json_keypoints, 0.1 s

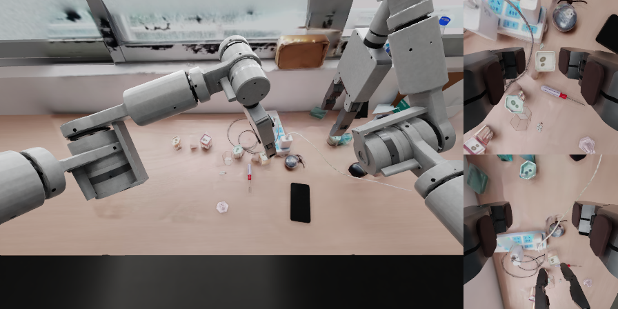R 578 -352 201, 0 -2 -100, -100 0 0, 101. L 530 -134 98, 12 -28 -95, -94 -34 -2, 63. Base. Head 0 58. Camera 65 -1 794, 53 0 -85, 0 -100 0
{"right": {"points": [577.8, -348.9, 321.2, 638.5, -351.5, 201.4, 517.5, -351.9, 201.1]}, "left": {"points": [515.9, -99.7, 211.8, 491.1, -147.6, 96.8, 569.4, -119.5, 98.3]}, "base": [0.0, 0.0, 0.000], "head": [0.000, 1.011]}

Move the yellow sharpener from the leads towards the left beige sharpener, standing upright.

{"right": {"points": [577.7, -348.9, 321.2, 638.4, -351.4, 201.4, 517.4, -351.8, 201.1]}, "left": {"points": [516.0, -101.2, 200.9, 488.5, -150.5, 85.7, 574.0, -120.2, 88.1]}, "base": [0.0, 0.1, 0.001]}
